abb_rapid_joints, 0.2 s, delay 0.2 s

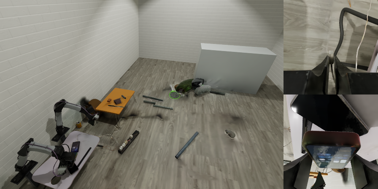R joints 17 123 100 -65 -10 88, 381 -48 335, -2 18 -98, -95 -32 -4, 72. L joints 42 104 64 -28 22 28, 306 445 304, 51 -3 -86, 13 -98 11, 9. Camera 1237 -589 1611, -23 79 -56, 96 28 0
T_ROB_R: MoveAbsJ [16.7,122.5,99.8,-65.4,-10.2,87.7], vmax, fine, tool0;
T_ROB_R: g_MoveTo 72.1;
T_ROB_L: MoveAbsJ [42.5,103.5,64.1,-28.1,21.6,28.5], vmax, fine, tool0;
T_ROB_L: g_MoveTo 9.0;

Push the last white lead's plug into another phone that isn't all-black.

T_ROB_R: MoveAbsJ [16.9,124.6,100.0,-66.3,-10.3,89.0], vmax, fine, tool0;
T_ROB_R: g_MoveTo 55.4;
T_ROB_L: MoveAbsJ [35.1,102.1,67.9,-41.2,25.8,35.6], vmax, fine, tool0;
T_ROB_L: g_MoveTo 0.0;
